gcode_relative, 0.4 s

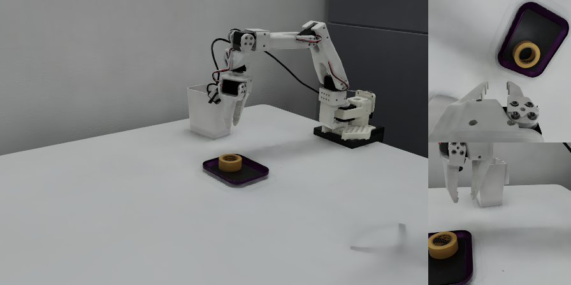R 257 -49 75, 8 -2 -100, 89 46 6, 23. Camera 738 603 340, -52 -77 -35, -83 56 0

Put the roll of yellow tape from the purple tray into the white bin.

G91 G1 X8.6 Y13.6 Z-8.1 A-0.1 B0.3 C5.0 S24.3
